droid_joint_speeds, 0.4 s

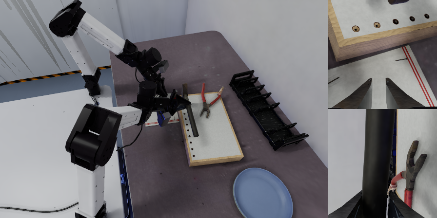R joints 55 117 67 30 59 112, 403 20 133, 97 -9 -20, -20 9 -98, 21. L joints -17 84 43 -6 21 -3, 334 133 80, 48 -53 -70, -45 -83 32, 12. Camera 209 -374 719, 13 55 -82, 97 -23 0

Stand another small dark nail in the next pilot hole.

[0.00, 0.00, 0.00, 0.00, 0.00, 0.00, 1.00, -0.04, -0.02, 0.23, -0.66, -0.20, -0.48, 0.86]
